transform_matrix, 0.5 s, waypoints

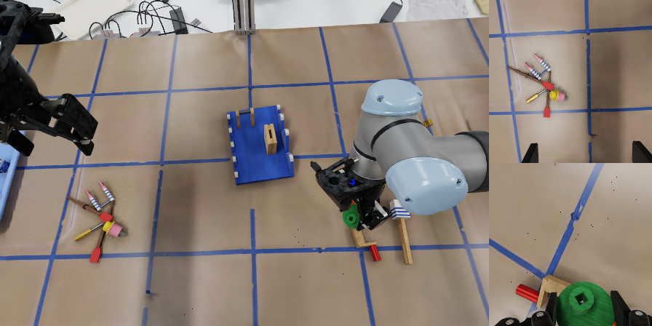R 376 -227 55, -34 -3 -94, 85 42 -32, 54. L 422 270 334, -11 3 -99, -3 -100 -3, 88. Camera 226 -16 698, 41 4 -91, -2 -100 -5
right matrix: -0.408 0.847 -0.340 0.376 0.905 0.424 -0.030 -0.227 0.119 -0.320 -0.940 0.055; gripper: 0.054
left matrix: 0.994 -0.031 -0.108 0.422 -0.028 -0.999 0.030 0.270 -0.109 -0.027 -0.994 0.334; gripper: 0.088

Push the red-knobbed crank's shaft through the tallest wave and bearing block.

right matrix: -0.528 0.849 0.000 0.543 0.761 0.473 0.443 -0.222 0.376 0.234 -0.896 0.049; gripper: 0.014
